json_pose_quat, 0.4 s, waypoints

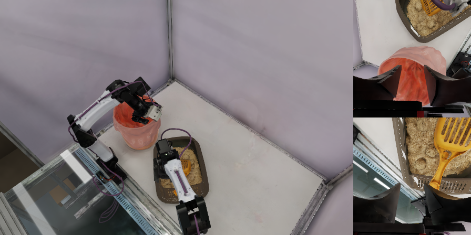R 128 8 138, 4 25 -97, 77 -62 -13, 57. L 248 233 300, 33 -38 -87, -94 -24 -25, 57. Camera -155 -346 1200, 44 42 -79, 69 -72 0
{"right": {"position": [0.128, 0.008, 0.138], "rotation": [0.107, -0.898, -0.421, -0.073], "gripper": 0.057}, "left": {"position": [0.248, 0.233, 0.300], "rotation": [0.045, 0.746, -0.614, 0.255], "gripper": 0.057}}

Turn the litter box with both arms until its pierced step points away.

{"right": {"position": [0.200, -0.020, 0.160], "rotation": [0.048, -0.896, -0.427, -0.112]}, "left": {"position": [0.246, 0.221, 0.282], "rotation": [0.044, 0.709, -0.669, 0.218], "gripper": 0.058}}
